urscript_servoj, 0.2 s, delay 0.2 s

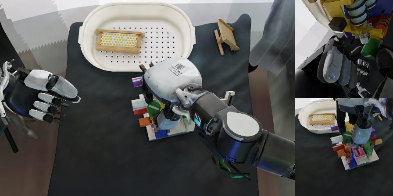R joints -6 -66 42 -66 -31 15, 388 38 171, -20 47 -86, -88 -47 -5, 26, tips 15 100 80, 16 47 85, 20 76 14, 36 76 4, 53 77 -6. L joints 15 -50 86 -41 75 -12, 396 205 189, 44 -90 -1, -8 -2 -100, 19, tips 43 -93 60, 38 -47 63, 22 -65 6, 36 -66 -10, 51 -64 -22. Camera 148 15 843, 36 5 -93, 8 -100 -2
servoj([-0.1057, -1.1465, 0.7403, -1.1598, -0.5418, 0.2563]) # right
rq_move(183) # right
set_thumb([0.015, 0.100, 0.080]) # right
set_index([0.016, 0.047, 0.085]) # right
set_middle([0.020, 0.076, 0.014]) # right
set_ring([0.036, 0.076, 0.004]) # right
set_little([0.053, 0.077, -0.006]) # right
servoj([0.2605, -0.8689, 1.5084, -0.7168, 1.3092, -0.2098]) # left
rq_move(203) # left
set_thumb([0.043, -0.093, 0.060]) # left
set_index([0.038, -0.047, 0.063]) # left
set_middle([0.022, -0.065, 0.006]) # left
set_ring([0.036, -0.066, -0.010]) # left
set_little([0.051, -0.064, -0.022]) # left

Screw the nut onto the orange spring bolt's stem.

servoj([-0.1114, -1.1921, 0.6679, -1.2803, -0.8193, 0.4424]) # right
rq_move(255) # right
servoj([0.2569, -0.8811, 1.5172, -0.7130, 1.3168, -0.2091]) # left
rq_move(206) # left
set_index([0.038, -0.046, 0.063]) # left
